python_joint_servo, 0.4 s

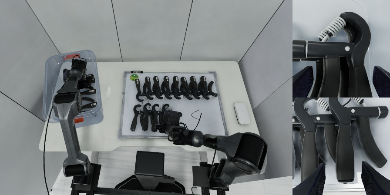R joints 62 90 -39 -46 29 104, 221 -81 82, 47 14 -87, -6 -98 -19, 46. L joints 8 136 -109 20 56 -104, 510 431 48, 19 31 -93, 96 15 24, 75. Camera -89 6 961, 47 2 -88, 3 -100 -1
right.servo_j([1.078, 1.576, -0.677, -0.801, 0.510, 1.813])
right.gripper.move(0.046)
left.servo_j([0.146, 2.367, -1.904, 0.348, 0.973, -1.812])
left.gripper.move(0.075)

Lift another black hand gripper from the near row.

right.servo_j([1.038, 1.699, -0.669, -0.983, 0.408, 1.978])
right.gripper.move(0.002)
left.servo_j([0.115, 2.204, -1.927, 0.313, 1.096, -1.736])
left.gripper.move(0.076)
